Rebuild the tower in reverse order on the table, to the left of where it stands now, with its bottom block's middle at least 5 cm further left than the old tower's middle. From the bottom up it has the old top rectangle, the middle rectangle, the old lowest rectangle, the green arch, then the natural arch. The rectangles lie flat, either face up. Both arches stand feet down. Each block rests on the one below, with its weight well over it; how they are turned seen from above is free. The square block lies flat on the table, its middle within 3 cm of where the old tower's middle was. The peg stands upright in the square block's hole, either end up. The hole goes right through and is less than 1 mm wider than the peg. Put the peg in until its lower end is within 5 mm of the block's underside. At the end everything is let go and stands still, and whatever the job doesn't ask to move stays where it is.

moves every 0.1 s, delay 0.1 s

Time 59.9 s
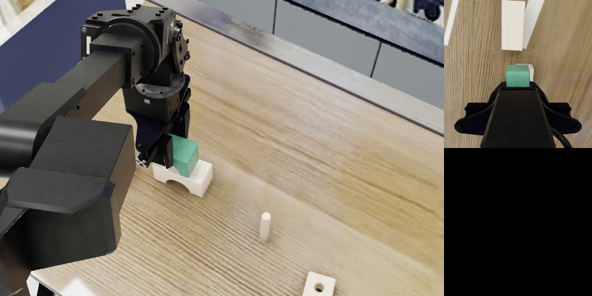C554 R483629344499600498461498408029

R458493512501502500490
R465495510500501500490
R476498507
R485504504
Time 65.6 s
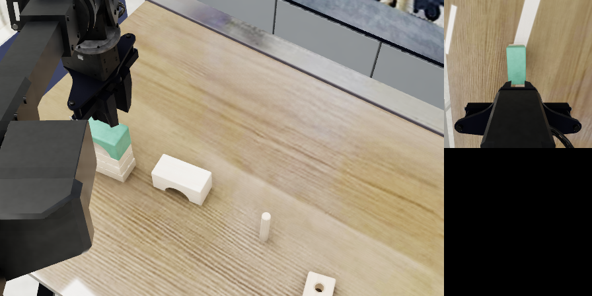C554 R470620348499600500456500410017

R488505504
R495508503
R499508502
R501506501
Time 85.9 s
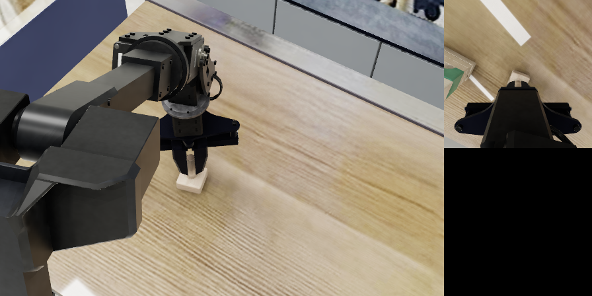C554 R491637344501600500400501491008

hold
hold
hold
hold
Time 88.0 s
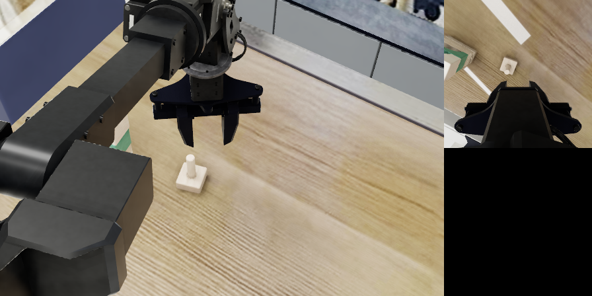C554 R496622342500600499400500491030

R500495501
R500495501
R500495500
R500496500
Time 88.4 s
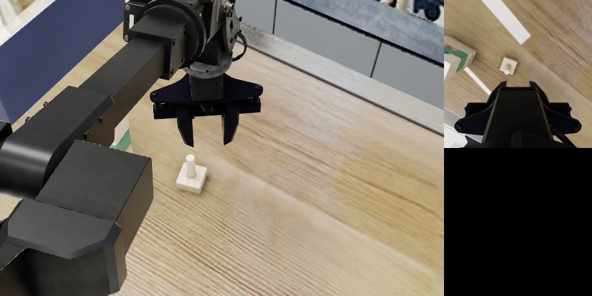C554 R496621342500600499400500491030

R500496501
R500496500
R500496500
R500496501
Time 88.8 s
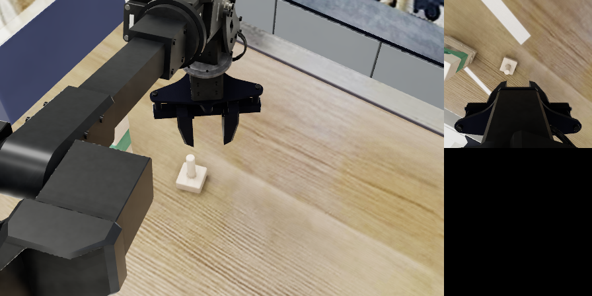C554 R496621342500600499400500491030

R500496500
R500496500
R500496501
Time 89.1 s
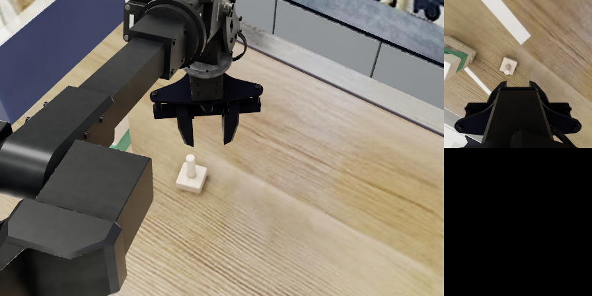C554 R496621342500600499400500491030

R500496501
R500496500
R500496500
R500496501
R500496500
R500496500
R500496501
done
